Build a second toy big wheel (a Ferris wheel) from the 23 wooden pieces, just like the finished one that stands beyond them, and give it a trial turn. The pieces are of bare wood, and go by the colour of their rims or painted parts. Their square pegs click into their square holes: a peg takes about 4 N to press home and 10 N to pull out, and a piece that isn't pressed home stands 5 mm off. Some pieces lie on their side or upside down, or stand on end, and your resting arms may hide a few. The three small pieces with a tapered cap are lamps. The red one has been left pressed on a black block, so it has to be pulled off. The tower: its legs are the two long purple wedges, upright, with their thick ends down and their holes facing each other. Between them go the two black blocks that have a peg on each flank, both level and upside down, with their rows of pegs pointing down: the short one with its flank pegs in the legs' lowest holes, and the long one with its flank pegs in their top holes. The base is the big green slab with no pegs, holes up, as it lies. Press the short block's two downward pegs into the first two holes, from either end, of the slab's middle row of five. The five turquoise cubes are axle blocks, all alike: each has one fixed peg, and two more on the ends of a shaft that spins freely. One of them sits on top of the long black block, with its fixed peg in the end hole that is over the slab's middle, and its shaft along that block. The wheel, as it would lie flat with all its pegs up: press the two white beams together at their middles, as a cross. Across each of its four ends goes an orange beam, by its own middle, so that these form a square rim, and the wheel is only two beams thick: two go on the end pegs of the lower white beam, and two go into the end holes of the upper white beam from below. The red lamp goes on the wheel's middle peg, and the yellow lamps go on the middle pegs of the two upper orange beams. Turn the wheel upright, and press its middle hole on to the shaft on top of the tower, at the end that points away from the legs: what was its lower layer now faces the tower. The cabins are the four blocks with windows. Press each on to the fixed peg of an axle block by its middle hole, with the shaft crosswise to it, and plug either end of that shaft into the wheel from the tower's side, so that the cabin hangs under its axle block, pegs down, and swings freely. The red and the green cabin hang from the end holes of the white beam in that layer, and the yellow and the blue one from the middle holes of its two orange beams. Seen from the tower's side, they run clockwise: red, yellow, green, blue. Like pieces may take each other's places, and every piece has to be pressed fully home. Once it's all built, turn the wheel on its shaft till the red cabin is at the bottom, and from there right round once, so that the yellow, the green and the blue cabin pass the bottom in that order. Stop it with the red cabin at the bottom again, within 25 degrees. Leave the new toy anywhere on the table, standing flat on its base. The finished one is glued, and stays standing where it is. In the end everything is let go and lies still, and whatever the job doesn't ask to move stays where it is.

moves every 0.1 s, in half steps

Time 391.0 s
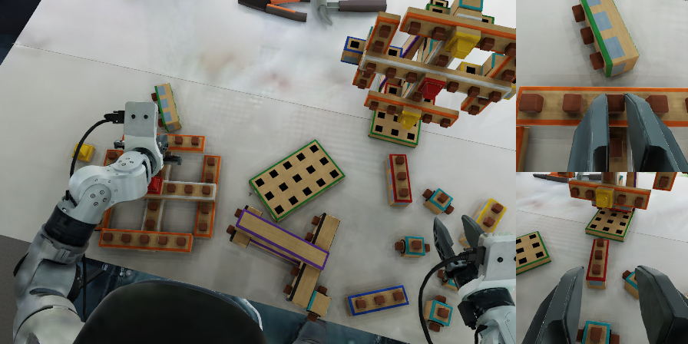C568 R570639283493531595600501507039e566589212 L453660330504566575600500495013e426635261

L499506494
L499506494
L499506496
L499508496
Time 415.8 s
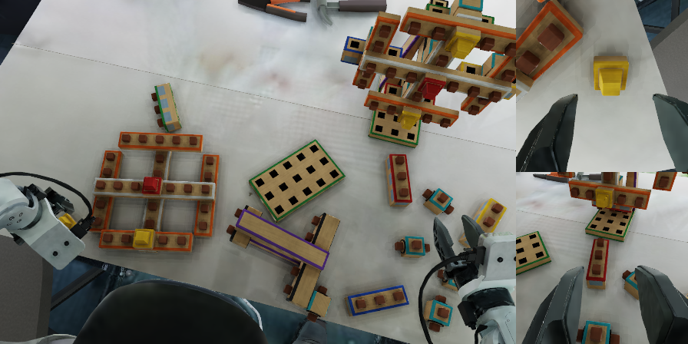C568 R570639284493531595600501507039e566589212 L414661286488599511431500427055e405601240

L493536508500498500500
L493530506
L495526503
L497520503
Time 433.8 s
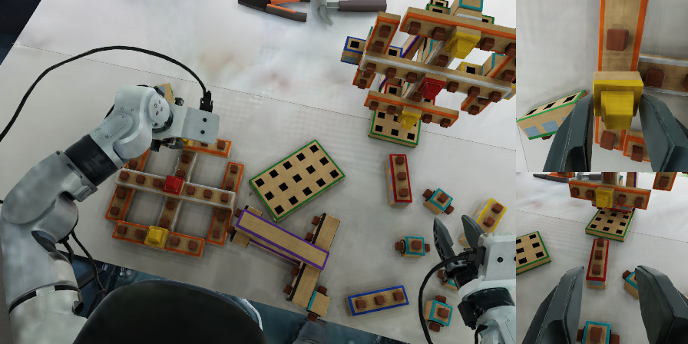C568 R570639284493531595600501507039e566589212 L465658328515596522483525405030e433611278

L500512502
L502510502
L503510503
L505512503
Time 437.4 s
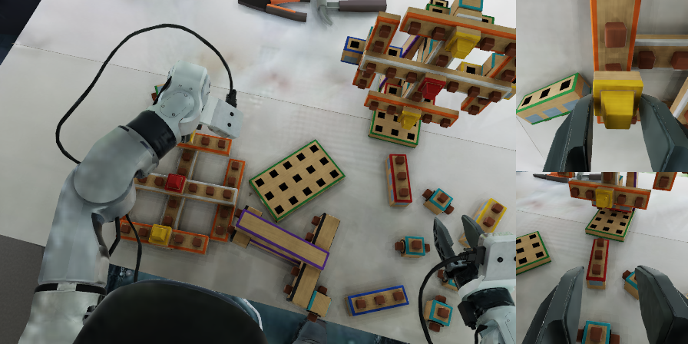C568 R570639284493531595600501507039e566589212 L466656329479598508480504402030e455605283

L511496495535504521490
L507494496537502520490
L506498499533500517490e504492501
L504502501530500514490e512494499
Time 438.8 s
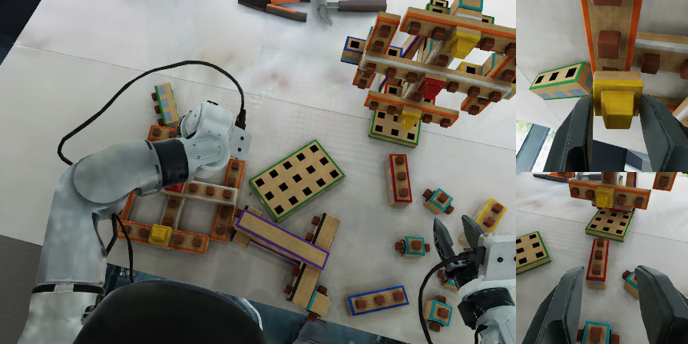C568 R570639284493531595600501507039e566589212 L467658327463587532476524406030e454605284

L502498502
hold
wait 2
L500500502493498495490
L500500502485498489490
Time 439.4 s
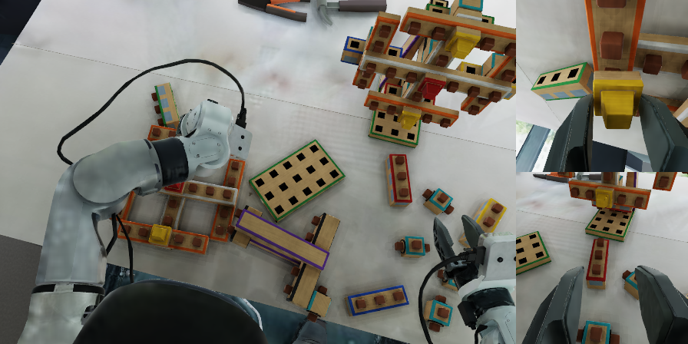C568 R570639284493531595600501507039e566589212 L467658327464588531476524406030e454605284

L500502502479498486490
L500502502478498484490
L498502502476496483490
L500502502471496482490
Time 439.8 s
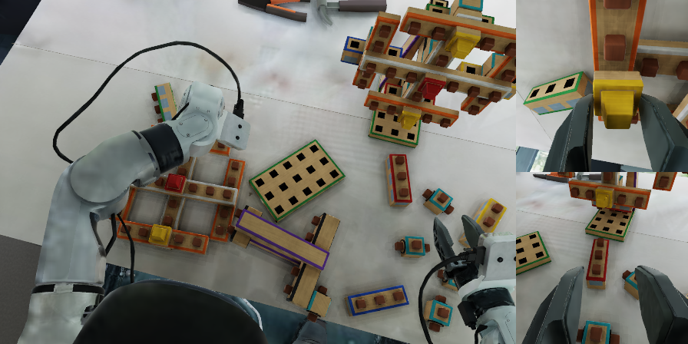C568 R570639284493531595600501507039e566589212 L468658328473594519479513403030e454604284

L498502502474496485490
L498502500479498488490
L494508499489498494490
L495514497493500497490
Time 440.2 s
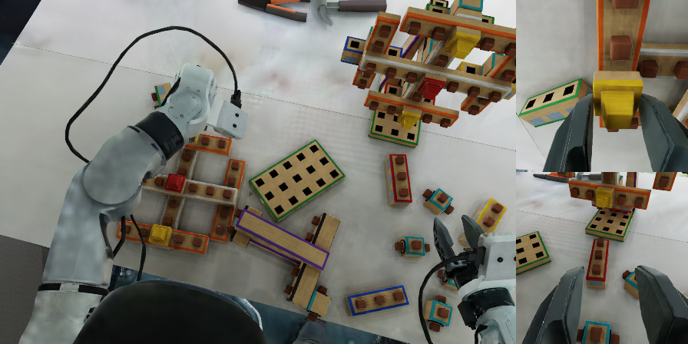C568 R570639284493531595600501507039e566589212 L468658329479597509481505402030e457605283

L495518495
L495516497
L494514499
L492512500
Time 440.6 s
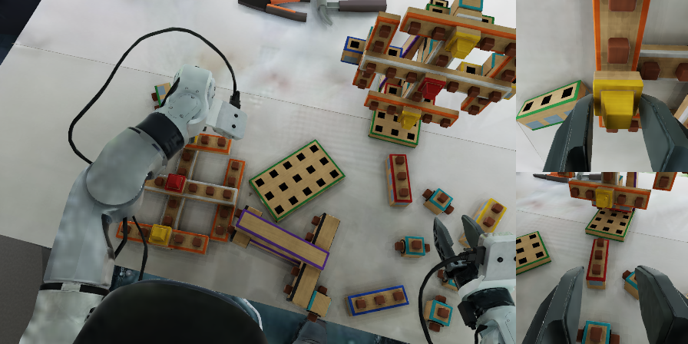C568 R570639284493531595600501507039e566589212 L468658329479597509481505402030e457606283

L492512502
L492512502
L490512502
L489512505
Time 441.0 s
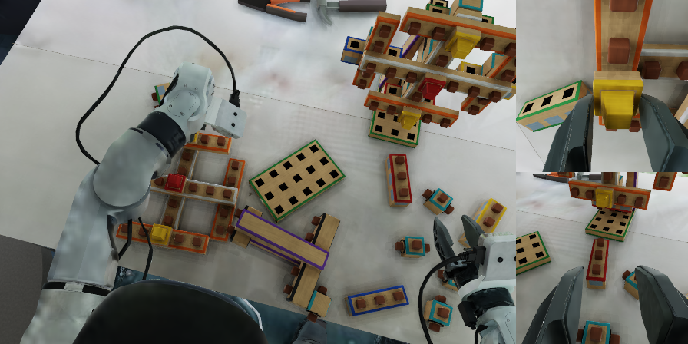C568 R570639284493531595600501507039e566589212 L468658330480598508481504402030e459607283

L489514505
L487514507
L487514505
L488514503
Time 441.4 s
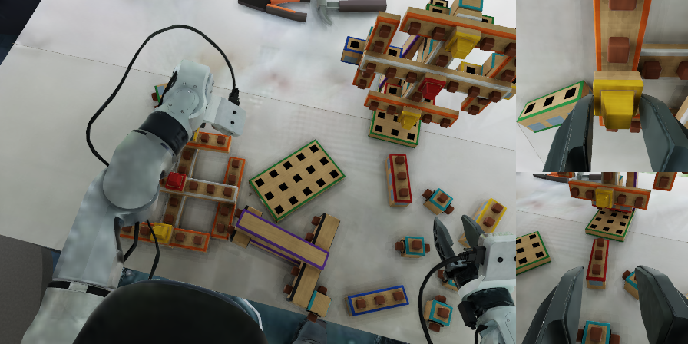C568 R570639284493531595600501507039e566589212 L467659331480598507481503402030e462607283

L490516500498500500490
L490516500495500497490
L487514499495500495490
L487516499
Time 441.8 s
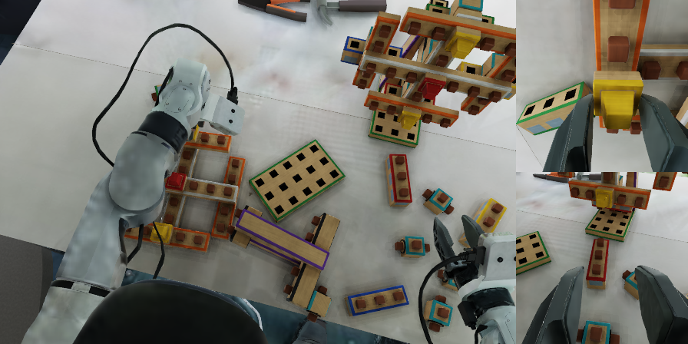C568 R570639284493531595600501507039e566589212 L467659331483598506481503402030e463608282

L489516496
L489516496
L489516496
L489514498
L489514498
L489516496
L489516498
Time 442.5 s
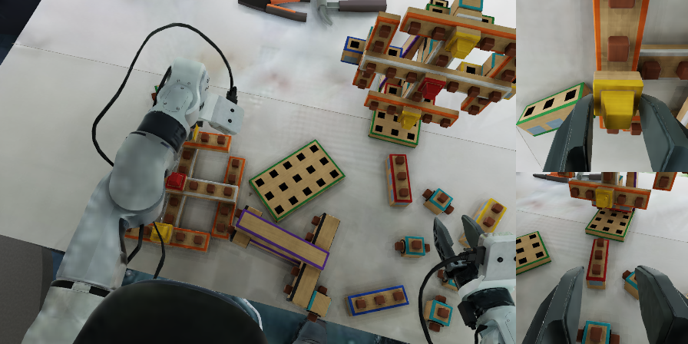C568 R570639284493531595600501507039e566589212 L467659331484598506480503402030e463608282

R471502506495486497516 L489494494
R441504513490472492516 L488474492
R445504512492476492509 L490476490e453472508
R441504511490474492500 L493478497504490499490
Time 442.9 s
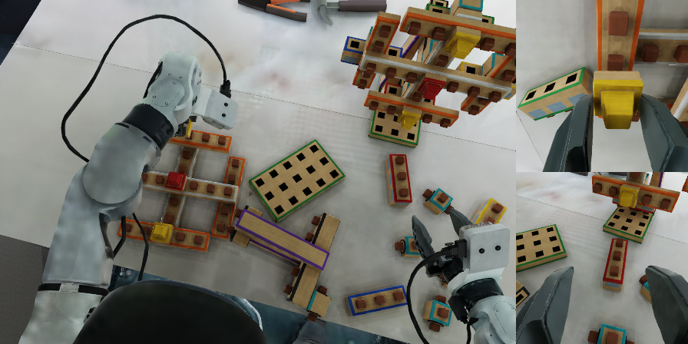C568 R564639285484534593598498518055e566589213 L465655331483598507482504402030e457605283

R432504515490470490500 L497486505509482494490
R443502513492474492500 L488488509509482494490
R439504511490474492500 L487494515512478491490
R427506514488468490500 L488496521516472488490
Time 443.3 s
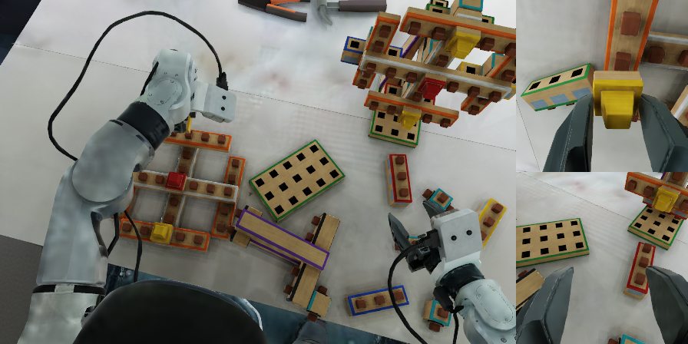C568 R555639287473540587595494532055e566589213 L465653332486599510491509401030e455603284

R439504511492474492500 L487498517512476489490
R439506511490472492500 L485500518514474489490
R429504514490468490500 L480502521516470488490
R441500513492474492500 L483504516512476491490
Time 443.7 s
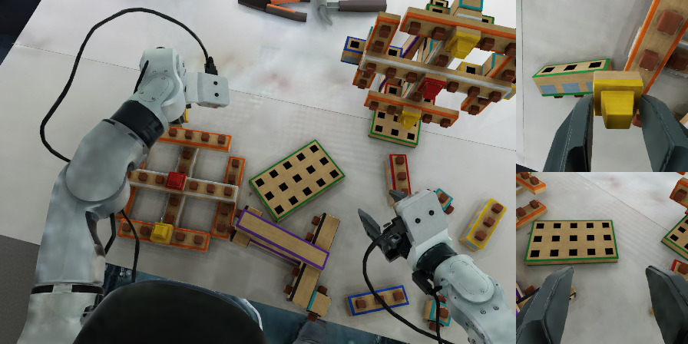C568 R542640290459548578586492550055e567591217 L463652337492598520510521403030e453603284

R443504509490474490500 L485504516512476489490
R431504513490470490500 L482502522515470486490
R443502511492474493500 L483502516512474489490
R444504508492474490500 L484502518512472489490
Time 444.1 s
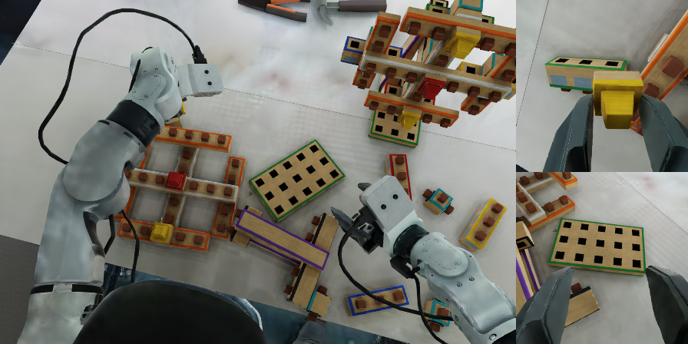C568 R533641292450553569578492563055e567594221 L461652340495596527525527407030e453603284

R435502512492470490500 L484504520516470488490
R445498512494476491500 L483504516512476491490
R449502511492476490500 L483502514512476489490
R440500515489472488500 L482500518515472486490
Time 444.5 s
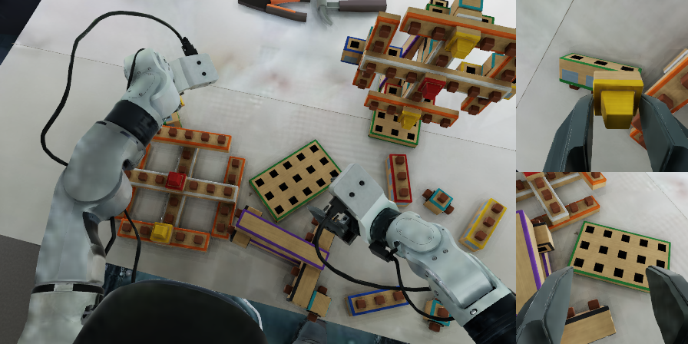C568 R521641294442560555564493576055e567597229 L460651344498593536542533416030e452604283

R448498514494476491500 L482502512512476489490
R454502514492478490500 L481500506513478485490
R442502515492472490500 L479498505516476480490
R450498513494476491500 L488498501513484485490
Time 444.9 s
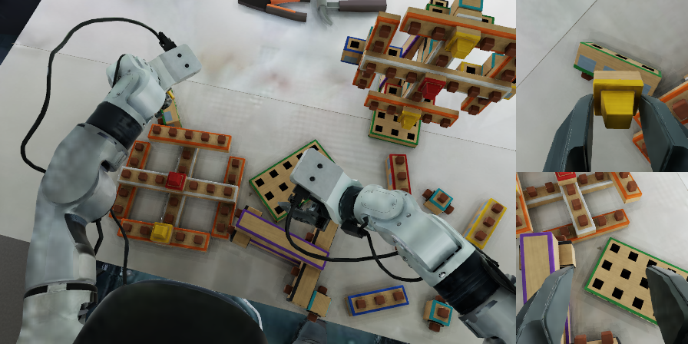C568 R510642296436565541550494587055e563599241 L455651346500590544558536427030e446605283

R456502514493478489500 L496494493514488480490
R440502517492472490500 L489492486517488474490
R446500516494476491500 L491492486513490477490
R455504518493480489500 L504484481515498474490
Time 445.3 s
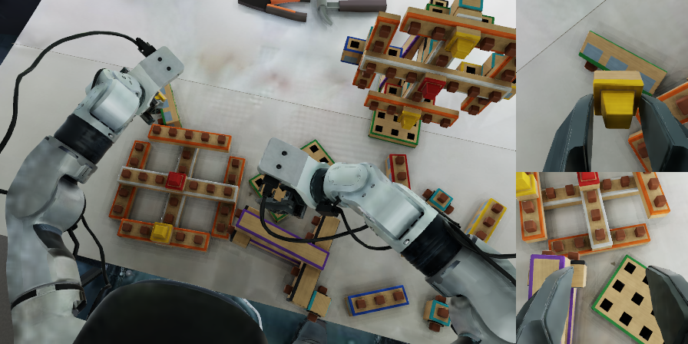C568 R501643298435571527536497593055e557600251 L451650344507585552568534435030e435608279

R443506519493476489500 L498480474516498472490
R438504518496476491500 L490480472515498474490
R449516521498484492500 L504474472516502472490
R445526518497484495500 L500474471518502469490
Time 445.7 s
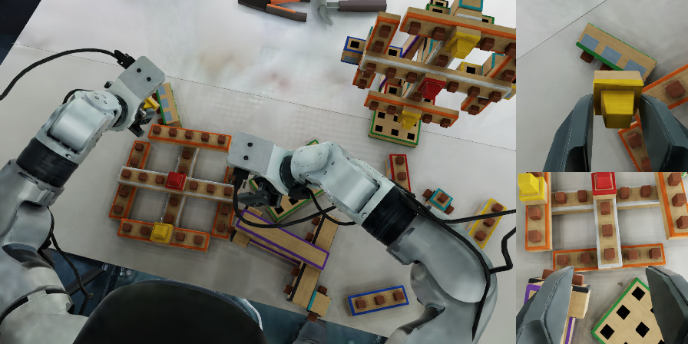C568 R492646299435575516525500597055e549601258 L448649339515581557574529439030e425611274

R434530519499484494500 L495472470520502469490
R442534523503490497500 L500466471522502469490
R445542520504496499500 L500462471522502469490
R449546519 L496462472522502469490e453482437
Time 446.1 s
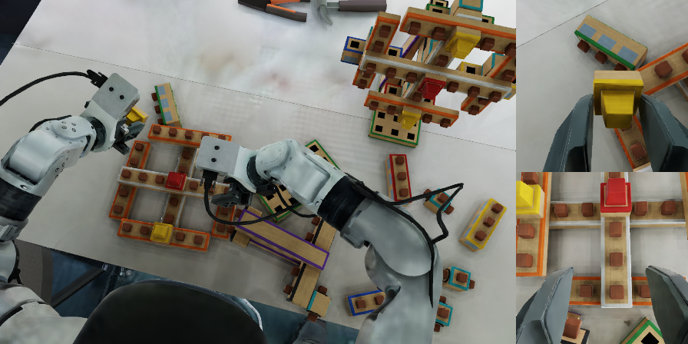C568 R480655301436576509517503598055e538606264 L444648332528571564579521443030e414613262

R469528515 L493458467525502464490e453472424
R487506513506500499500 L491456461527502457490
R493492508 L503458477523504466490
R490490502 L508440488528504469490
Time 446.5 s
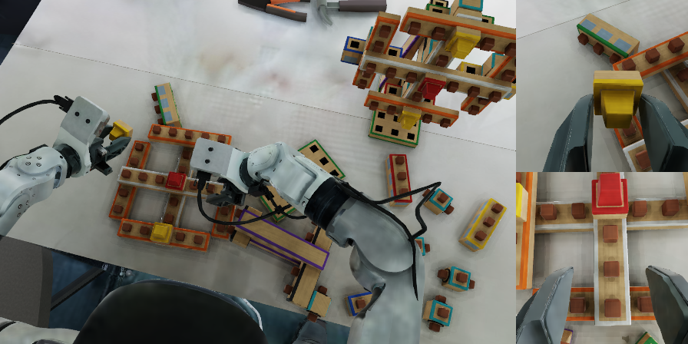C568 R478659303436576511519502598055e534609265 L440646325539558571583511446030e408609249

R490490500 L503448485526502472490
R490490502 L492464473521502473490
R492490502 L505452493520504479490
R494492501 L503462493515502484490
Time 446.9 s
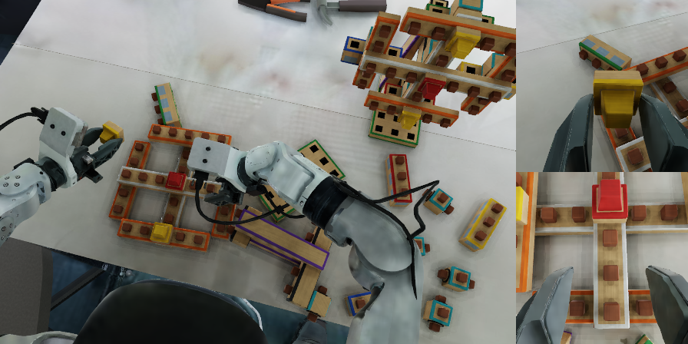C568 R478658303436576511518501598055e534608265 L438641321545545577585505447030e406610242

R496496501 L499476488512502487490
L496486482510502488490
L497484484510502490490
L498486484508502490490
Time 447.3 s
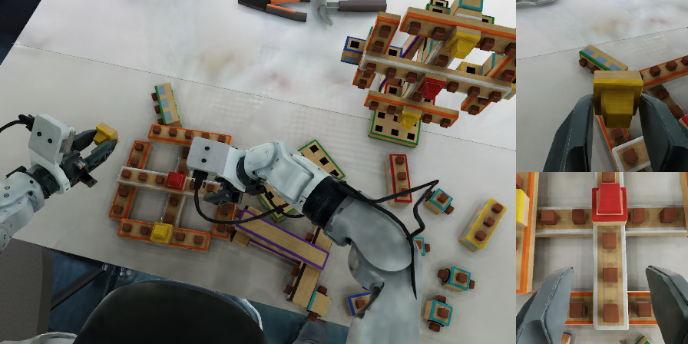C568 R477658303436576511518501598055e534608265 L436639319548538579586500448030e405612238

L497488484508502490490
L497488484508502490490
L499492488505502495490
L502494491
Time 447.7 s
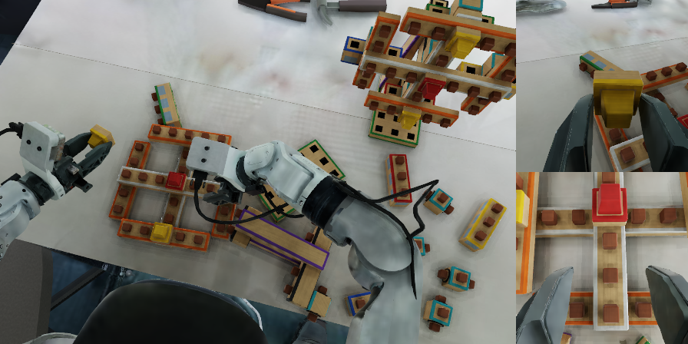C568 R477658303436576511518501598055e534608265 L435638317549532581586498449030e405614235

L505496495
L505500495
L505500493
L505500493
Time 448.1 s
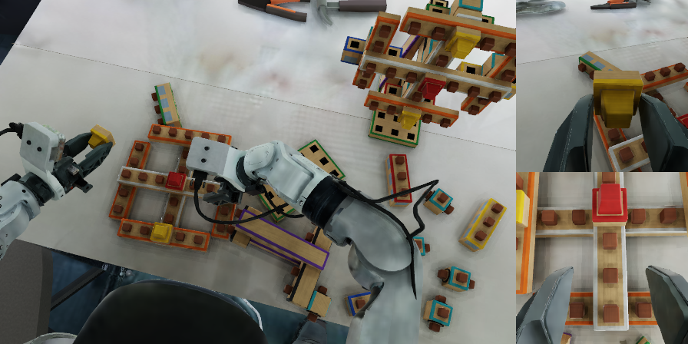C568 R477658303436576511518501598055e534608265 L436638317549532581586498448030e405614235

L501500496
hold
hold
hold
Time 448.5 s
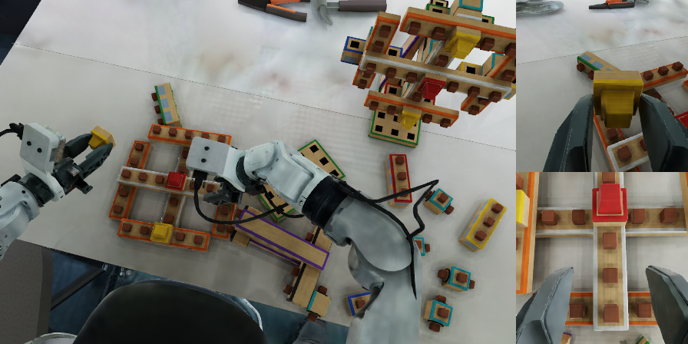C568 R477658303436576511518501598055e533608266 L436638317550532580585498448030e405614234

hold
hold
R486514501
R476526501
R475532506502500500500
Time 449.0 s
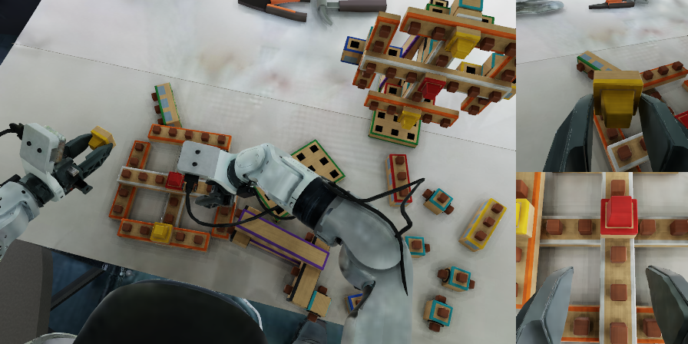C568 R473660302436576510516501599055e531610266 L436638317550532580585498448030e405614234

R488532509
R490528508
R493524506
R495520503
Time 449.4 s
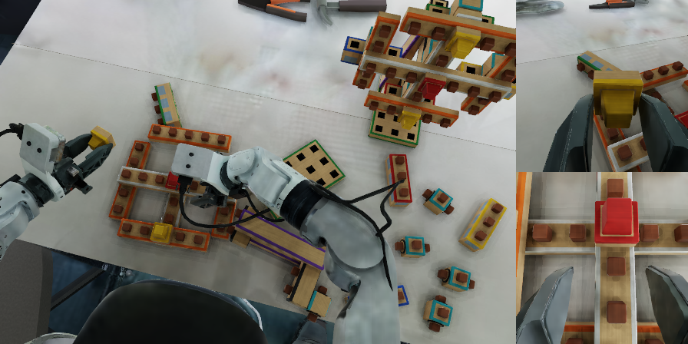C568 R470664304436576511517500599055e527612266 L436638317550532580585498448030e405614234

R494518501
R494518501
R495520503
R497518503
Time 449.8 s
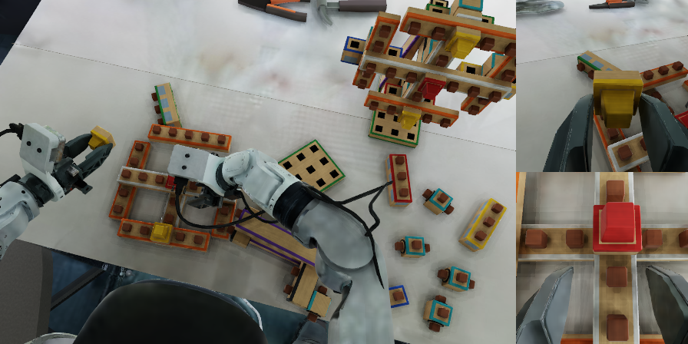C568 R468666304436576511517500599055e524614266 L436638317550532580585498448030e405614234

R500514502
R504510499
R503508497498500500460
R503508497498500500460
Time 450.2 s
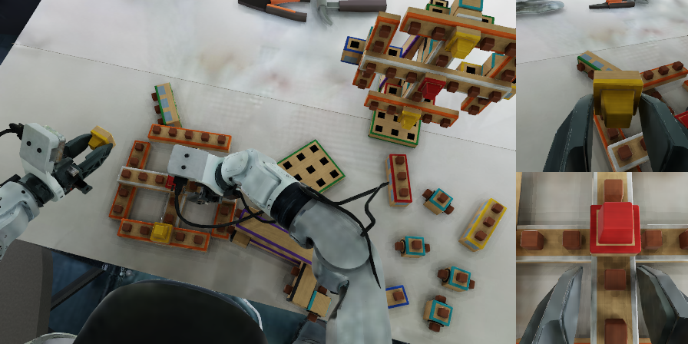C568 R468666305436576512517499598036e524614266 L436638317550532580585498448030e405614234

R503508497498500500460
R503506497498500498469
R503506497498500498469
R503506497498500498469
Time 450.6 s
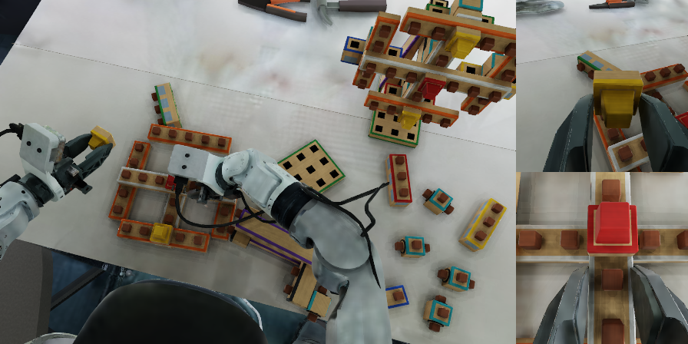C568 R468666305435575512517499599031e524614266 L436638317550532580585498448030e405614234

R503506495
R503506495
R503506497
R503506497
R503506497
R503506497
R503506497
R503506497
R499488494
R494472491500502498490
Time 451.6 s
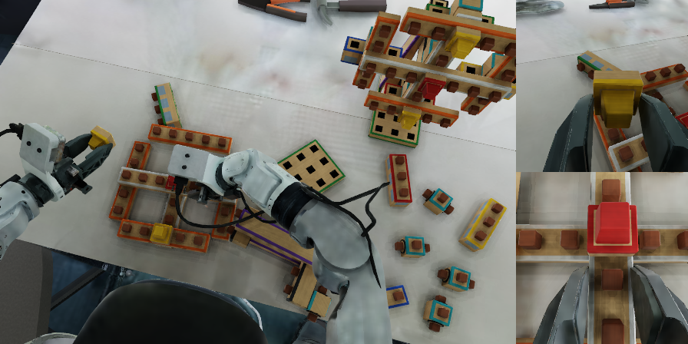C568 R469666304437576512517500598031e524614266 L436638317550532580585498448030e405614234

R477470479498508500490
R462470476499510504490
R454472475501508506490
R457474483504508507490
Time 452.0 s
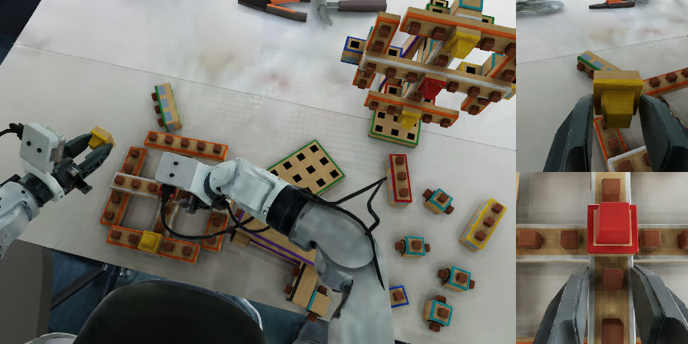C568 R465665299439578514523501597031e524613266 L436638317550532580585498448030e405614234

R464474487504506507490
R470482492504504507490
R475488497504504507490
R477492499504502507490
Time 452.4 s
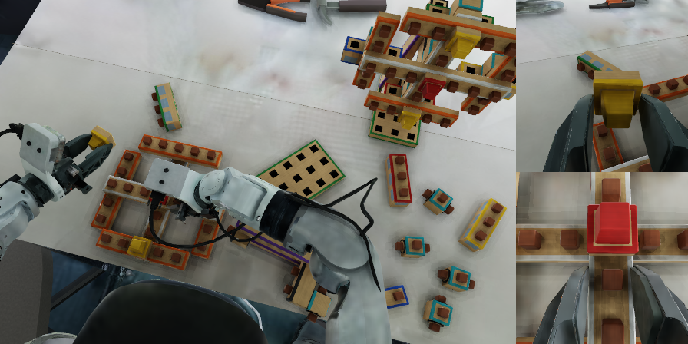C568 R462665297440578516526501597031e523614266 L436638317550532580585498448030e405614234

R479492498504502507490
R479492498504502507490
R479492498502502508490
R483490498501500506490
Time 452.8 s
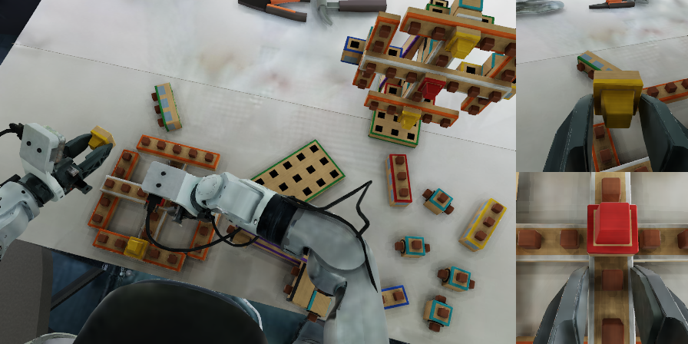C568 R460666297439577518528500596031e523615266 L436638317550532580585498448030e405614234

R485488499501500506490
R487488499501500506490
R488488501501500506490
R487486499499498506490
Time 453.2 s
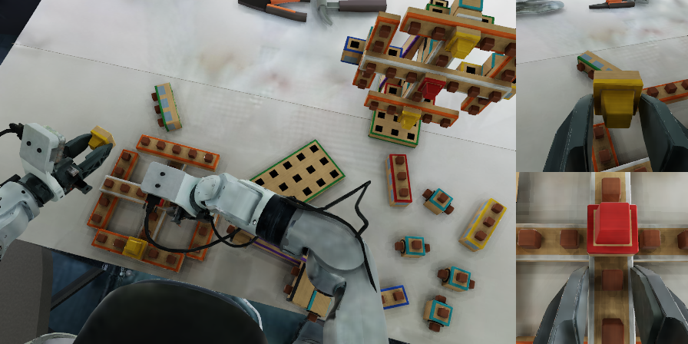C568 R460666297439577518528500596031e522616266 L436638317550532580585498448030e405614234

R488486501499498506490
R490488500
R492490502
R492490502
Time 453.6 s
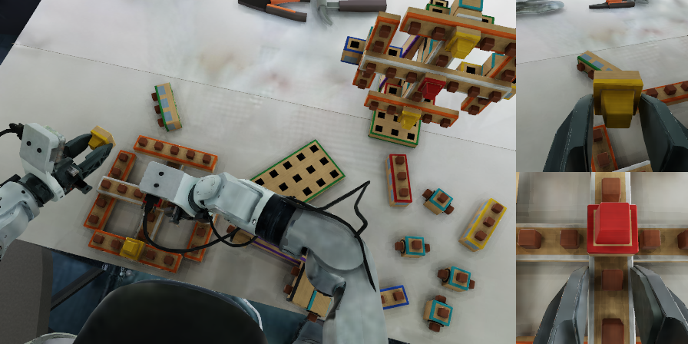C568 R459666296438577517527501596031e522616266 L436638317550532580585498448030e405614234

R497492503
R498496502
R498496502
R501498504
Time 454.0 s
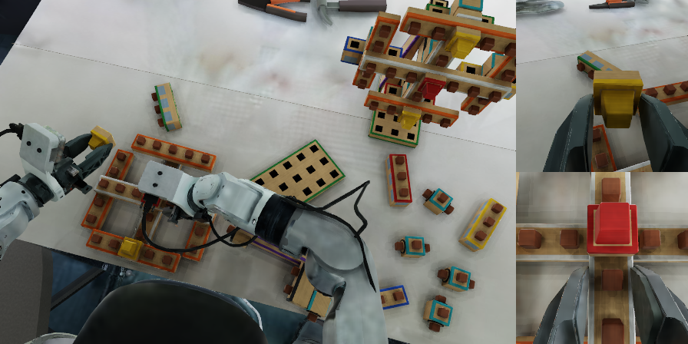C568 R459665296437576517527501596031e522615266 L436638317550532580585498448030e405614234

hold
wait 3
R501504504501500496490
R502506508500500492490
R501510506498500492490
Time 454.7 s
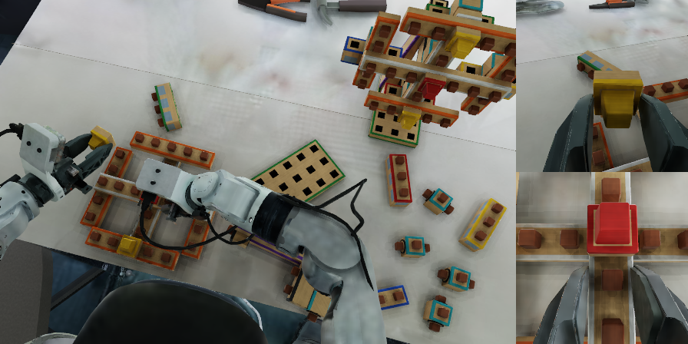C568 R458664297438576517527500596031e521615266 L436638317550532580585498448030e405614234

R504516501499500494490
R506514501
R504508499
R502506498
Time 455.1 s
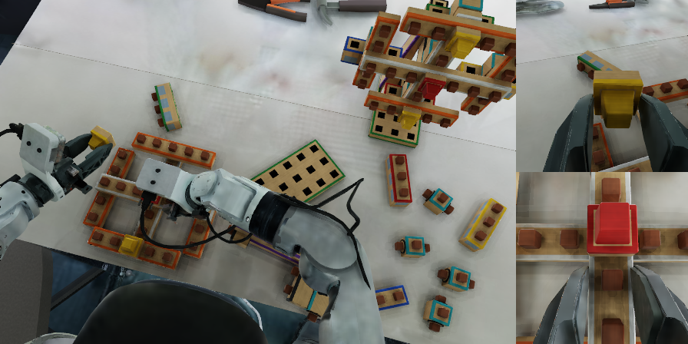C568 R458666298439578517527500596031e520615266 L436638317550532580585498448030e405614234

R502506498
R502506498
R502506498
R502506498
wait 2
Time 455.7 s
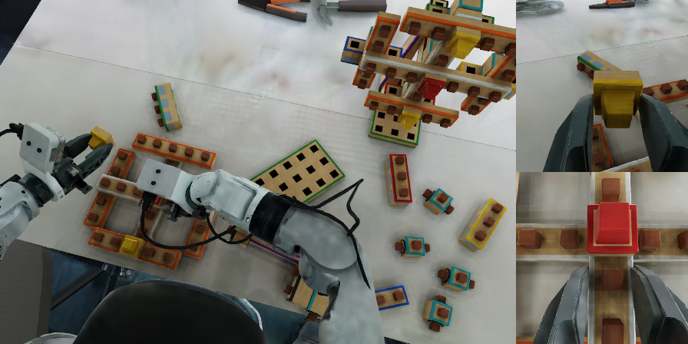C568 R459666298439578517527500596031e520615266 L436638317550532580585498448030e405614234

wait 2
R500502498498500498525
R500502498498500498525
R502502500500500498520
R505500503
